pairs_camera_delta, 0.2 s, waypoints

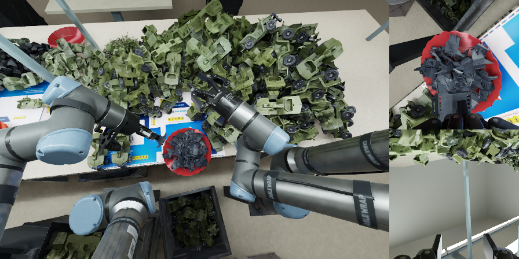R 2 -163 459, -72 -65 24, -69 67 -28, 52. L -153 30 555, 49 38 79, -73 -31 60, 2. Camera 759, 2 -37 -93

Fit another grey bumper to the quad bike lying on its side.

R: position x=-53 y=+78 z=+10 rotation rx=+0.2 ry=-3.7 rz=-9.2 | L: position x=-19 y=-30 z=-41 rotation rx=-15.4 ry=+20.7 rz=-9.0 grip=-2
